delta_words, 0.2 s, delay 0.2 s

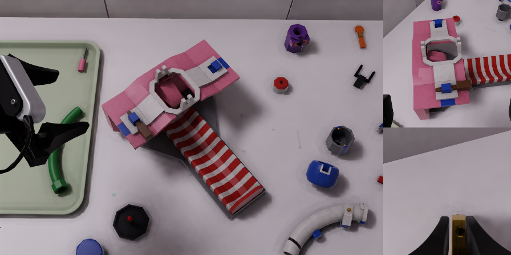R 458 807 549, 20 78 60, 95 -1 -31, 11. L -179 587 319, 71 56 43, 52 1 -86, 87. Camera 864, -1 90 43, 100 1 0

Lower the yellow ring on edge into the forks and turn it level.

R left 60 up 43 away 5 tipaway 3 ccw 5 tipleft 2 close 11 L right 0 tipaway 0 close 1
